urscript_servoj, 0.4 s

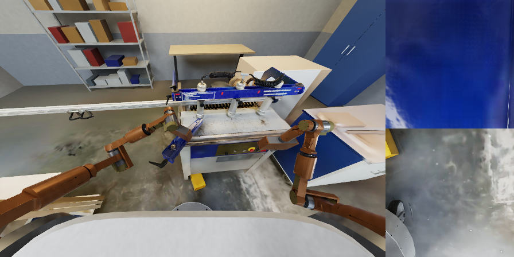R joints 117 -81 -63 -117 15 132 -3, 469 -454 35, 18 0 -98, 1 -100 0, 84. L joints 30 96 -43 -90 -35 105 -44, 551 66 48, 21 -13 -97, -53 -85 0, 78. Base. Camera 121 2 626, 67 -1 -75, 0 -100 1
servoj([2.0482, -1.4181, -1.1058, -2.0362, 0.2668, 2.2951, -0.0449]) # right
rq_move(1) # right
servoj([0.5213, 1.6716, -0.7511, -1.5664, -0.6091, 1.8381, -0.7681]) # left
rq_move(19) # left
set_base([0.000, 0.000, 0.0000])

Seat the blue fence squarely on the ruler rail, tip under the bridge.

servoj([0.5110, 1.7011, -0.7396, -1.5380, -0.5563, 1.8868, -1.0301]) # left
rq_move(144) # left
set_base([0.000, 0.000, 0.0001])
